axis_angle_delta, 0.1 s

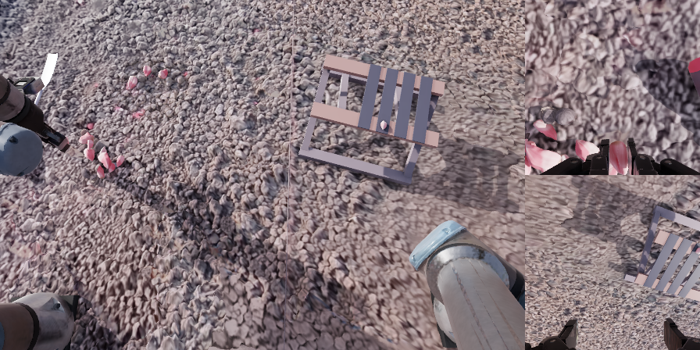R 380 -539 418, 47 2 -88, -2 100 1, 88. L 418 477 67, 0 0 -100, 49 87 0, 21. Camera 66 -5 764, 34 -2 -94, -3 -100 1

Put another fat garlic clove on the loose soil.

right gripper: 8.8
left position: 0.2 -0.1 0.1; rotation: -0.31 -0.95 0.04 0.1; gripper: 0.0
